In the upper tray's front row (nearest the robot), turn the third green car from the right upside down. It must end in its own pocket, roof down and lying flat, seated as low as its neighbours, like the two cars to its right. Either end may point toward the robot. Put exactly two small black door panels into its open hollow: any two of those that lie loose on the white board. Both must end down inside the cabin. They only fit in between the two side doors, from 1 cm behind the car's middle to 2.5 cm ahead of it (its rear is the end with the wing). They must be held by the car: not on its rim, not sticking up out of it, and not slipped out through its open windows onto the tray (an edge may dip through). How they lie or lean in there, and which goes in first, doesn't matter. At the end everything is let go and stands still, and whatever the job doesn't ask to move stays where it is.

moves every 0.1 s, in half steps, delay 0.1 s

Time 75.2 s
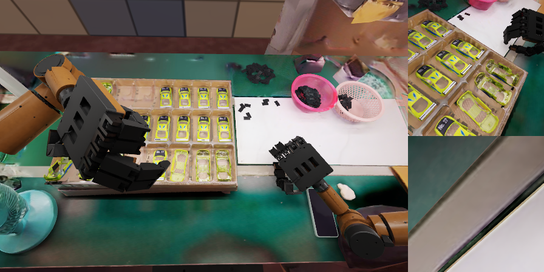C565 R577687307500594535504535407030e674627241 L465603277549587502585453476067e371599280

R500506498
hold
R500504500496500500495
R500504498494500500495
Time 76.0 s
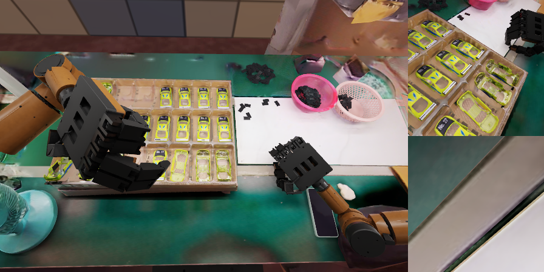C565 R577689307500595532505532405018e675627242 L465603277549587502585453476067e371599280

R500502496
R500502496
R500502496
R500502496500500500496
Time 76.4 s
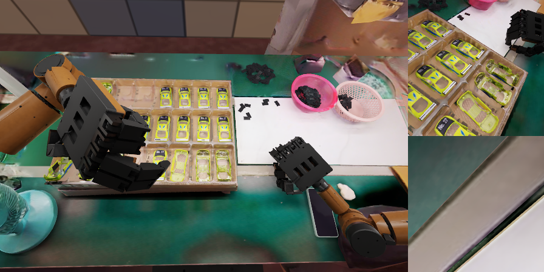C565 R577689307500595532505532405013e675627242 L465603277549587502585453476067e371599280

hold
hold
Re501504490
Re501504490
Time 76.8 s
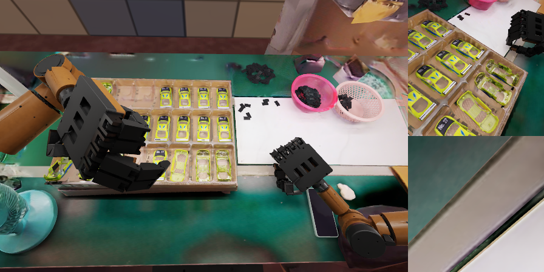C565 R577689306500595532505532405005e675627241 L465603277549587502585453476067e371599280

hold
hold
hold
R500498500500500500505
R500498502500500500505
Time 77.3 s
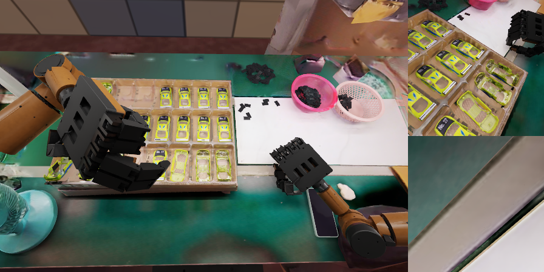C565 R577689306500595532505531405007e675627240 L465603277549587502585453476067e371599280

R500496504500500500512
R500494506500500500510
R500490506502500500514
R500490506504500500510
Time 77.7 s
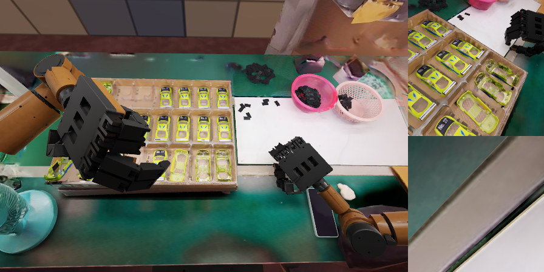C565 R577688307500595532505532405024e675627240 L465603277549587502585453476067e371599280

R500486504506500500511
R500484502508500500507
R500490496
R500498494
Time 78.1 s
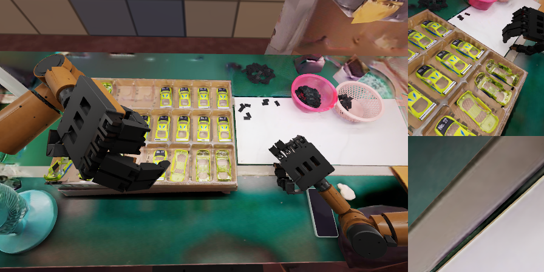C565 R577685307499593536505536407039e675627240 L465603277549587502585453476067e371599280

R498498494
R498498494
R500500496
R500500496
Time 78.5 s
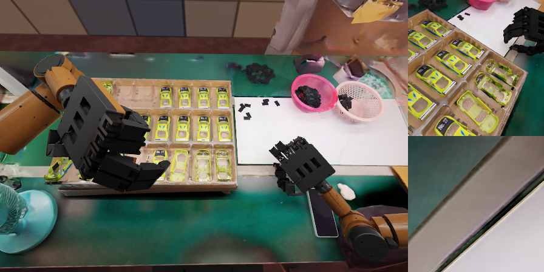C565 R577685306499593536505536407039e676627239 L465603277549587502585453476067e371599280

R500498496e503504486
R500498496e503504486
R500500496
R498502496
